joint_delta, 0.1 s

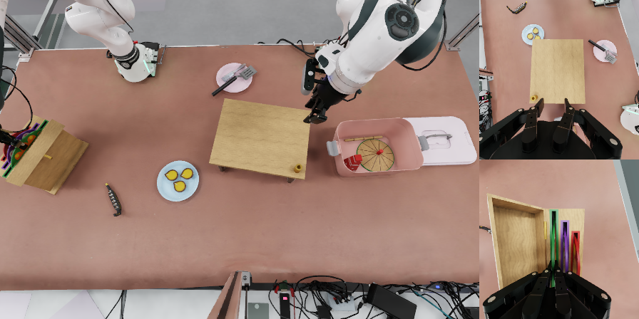R joints 22 15 -53 -115 15 123 -16, 512 -800 234, 1 1 -100, -38 -92 -1, 6. L joints -18 -4 -8 -112 -14 110 79, 475 236 382, -5 -24 -97, -98 18 0, 50. Camera 869 35 1046, -34 -2 -94, 0 100 -2

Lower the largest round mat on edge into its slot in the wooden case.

R496506501510506494499496 L500500500500500500500499
